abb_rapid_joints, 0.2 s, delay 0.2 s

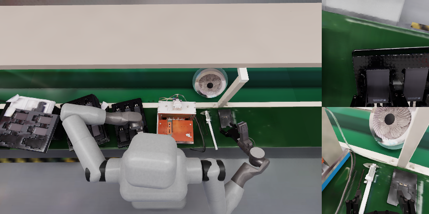R joints -41 16 61 -118 10 24 71, 263 -438 153, 76 32 -57, 38 -93 -1, 70. L joints -92 34 126 -117 12 9 -58, 267 109 24, 0 0 -100, -24 97 0, 41. Camera -7 -34 1206, 36 1 -93, 0 -100 -1
T_ROB_R: MoveAbsJ [-41.1,15.7,60.6,-118.4,9.9,24.0,71.2], vmax, fine, tool0;
T_ROB_R: g_MoveTo 70.2;
T_ROB_L: MoveAbsJ [-91.9,34.0,126.3,-117.4,11.6,8.9,-57.7], vmax, fine, tool0;
T_ROB_L: g_MoveTo 41.4;

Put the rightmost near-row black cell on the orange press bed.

T_ROB_L: MoveAbsJ [-97.2,36.2,123.4,-121.3,7.3,7.8,-61.7], vmax, fine, tool0;
T_ROB_L: g_MoveTo 33.5;
